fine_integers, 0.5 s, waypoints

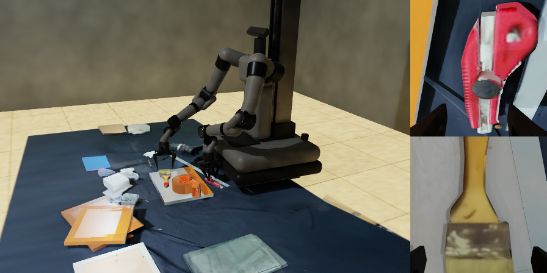R 472 -83 65, 9 37 -92, 98 -20 1, 75. L 260 62 37, -8 25 -96, -94 -34 -1, 44. Camera 871 1637 880, -32 -88 -34, -94 34 0
47156,-8322,6496,-22224,-18097,-4506,7549,25976,6220,3703,-24238,16973,3142,4362

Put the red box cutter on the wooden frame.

47882,-14611,8464,-22704,-19785,-3699,7638,25944,6395,2229,-24304,17020,3186,4444
